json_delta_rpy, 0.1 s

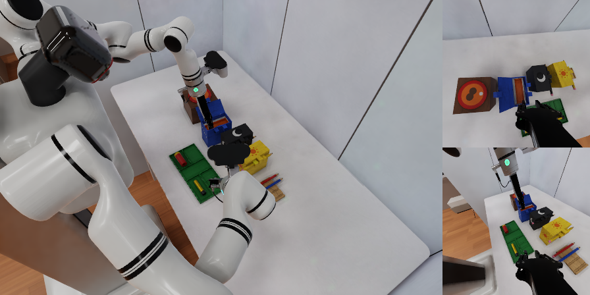R 285 -138 126, 15 59 -79, 91 -40 -12, 26. L 367 82 137, 16 -9 -98, -17 -98 6, 34. Camera 66 -501 847, 31 52 -80, 85 -52 0

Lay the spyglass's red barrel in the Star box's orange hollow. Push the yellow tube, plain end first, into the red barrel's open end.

{"right": {"position": {"x": -3.3, "y": 1.7, "z": -5.4}, "rotation": {"roll": -0.1, "pitch": -0.3, "yaw": 1.2}, "grip": 0.43}, "left": {"position": {"x": -15.5, "y": 0.2, "z": -5.7}, "rotation": {"roll": -1.5, "pitch": -1.2, "yaw": -2.6}, "grip": 0.53}}
